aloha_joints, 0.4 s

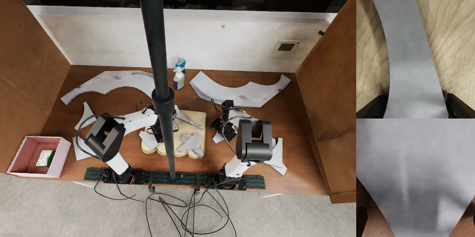R joints 0 94 48 -42 0 44, 259 -250 13, 0 0 -100, -68 -73 0, 94. L joints -38 94 56 -51 0 25, 214 86 47, 0 0 -100, -88 -47 0, 55. Camera -147 -30 916, 48 3 -87, 5 -100 -1
[-0.656, 1.642, 0.969, -0.896, -0.007, 0.429, 0.58, -0.001, 1.649, 0.832, -0.728, 0.008, 0.763, 0.99]

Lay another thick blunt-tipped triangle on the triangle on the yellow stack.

[-0.656, 1.643, 0.969, -0.896, -0.007, 0.429, 0.89, -0.001, 1.648, 0.834, -0.735, 0.019, 0.762, 0.36]
